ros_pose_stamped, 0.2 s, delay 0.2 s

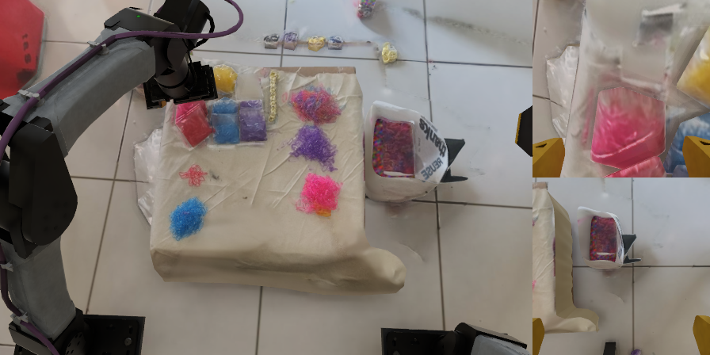R 278 -359 292, 45 -1 -89, -2 -100 0, 93. L 441 166 51, 22 6 -97, 22 -97 -1, 72. Camera 70 -11 716, 31 2 -95, 4 -100 -1
right_pose: {position: {x: 0.2784, y: -0.3592, z: 0.2924}, orientation: {x: 0.972, y: -0.009, z: 0.234, w: 0.003}}
right_gripper: {position: 0.0930}
left_pose: {position: {x: 0.4415, y: 0.1664, z: 0.0511}, orientation: {x: -0.987, y: -0.112, z: -0.113, w: 0.018}}
left_gripper: {position: 0.0718}

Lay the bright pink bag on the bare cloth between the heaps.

left_pose: {position: {x: 0.4450, y: 0.1669, z: 0.0356}, orientation: {x: -0.985, y: -0.130, z: -0.112, w: 0.020}}
left_gripper: {position: 0.0711}
